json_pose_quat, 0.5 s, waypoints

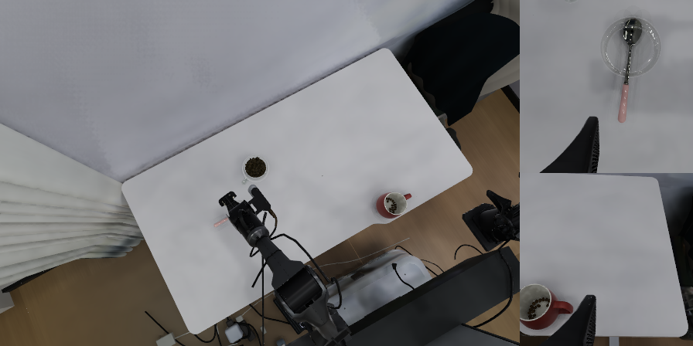R 96 -311 363, 77 -1 -64, 1 -100 3, 100. L 404 370 188, 12 2 -99, -98 -15 -12, 100. Camera 273 373 1335, 19 -11 -98, -49 -87 0
{"right": {"position": [0.096, -0.311, 0.363], "rotation": [0.013, 0.905, 0.011, 0.425], "gripper": 0.100}, "left": {"position": [0.404, 0.370, 0.188], "rotation": [0.049, -0.758, 0.649, -0.039], "gripper": 0.100}}

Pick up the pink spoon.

{"left": {"position": [0.417, 0.377, 0.130], "rotation": [0.031, -0.714, 0.699, -0.022]}}
